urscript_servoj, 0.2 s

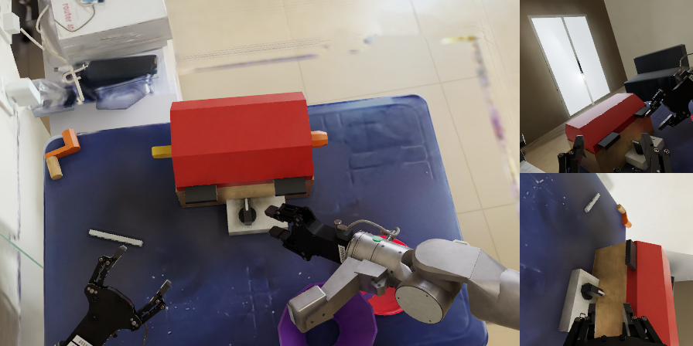R joints 57 60 -101 -110 -9 7 -5, 409 -48 98, 55 70 -45, 56 9 82, 33. L joints 34 29 1 -107 -15 -37 -30, 342 149 183, 68 -72 18, -66 -69 -28, 69. Camera 153 12 988, 36 -5 -93, -14 -99 0
servoj([0.9866, 1.0386, -1.7556, -1.9237, -0.1555, 0.1155, -0.0872]) # right
rq_move(135) # right
servoj([0.5934, 0.5109, 0.0155, -1.8644, -0.2532, -0.6514, -0.5292]) # left
rq_move(3) # left

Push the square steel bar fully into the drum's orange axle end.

servoj([0.9447, 0.9555, -1.7228, -1.9534, -0.0102, 0.2397, -0.0835]) # right
rq_move(131) # right
servoj([0.7167, 0.4859, -0.0527, -1.9322, -0.2779, -0.5693, -0.4525]) # left
rq_move(0) # left
